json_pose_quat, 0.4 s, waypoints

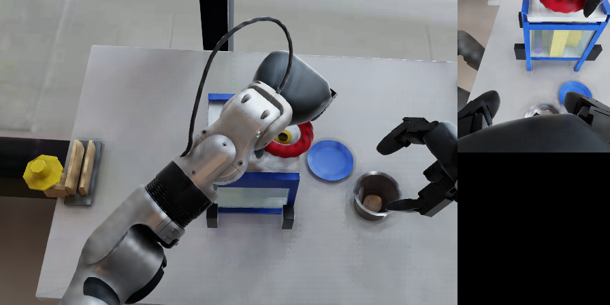R 329 -194 133, -1 75 -66, 100 1 -1, 69, tips -20 43 130, -22 123 124, -50 42 52. L 368 -62 173, 11 10 -99, 60 -80 -1, 72, tips 1 33 123, 4 119 126, 41 35 57. Camera 6 4 773, 49 1 -87, 1 -100 -1
{"right": {"position": [0.329, -0.194, 0.133], "rotation": [0.294, -0.643, -0.647, -0.287], "gripper": 0.069, "thumb": [-0.020, 0.043, 0.130], "index": [-0.022, 0.123, 0.124], "middle": [-0.050, 0.042, 0.052]}, "left": {"position": [0.368, -0.062, 0.173], "rotation": [0.029, -0.946, -0.317, -0.067], "gripper": 0.072, "thumb": [0.001, 0.033, 0.123], "index": [0.004, 0.119, 0.126], "middle": [0.041, 0.035, 0.057]}}

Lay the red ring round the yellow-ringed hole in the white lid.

{"right": {"rotation": [0.295, -0.643, -0.647, -0.286], "gripper": 0.075, "thumb": [-0.020, 0.044, 0.130], "index": [-0.022, 0.122, 0.124]}, "left": {"position": [0.369, -0.062, 0.175], "rotation": [0.025, -0.944, -0.320, -0.069], "gripper": 0.055}}
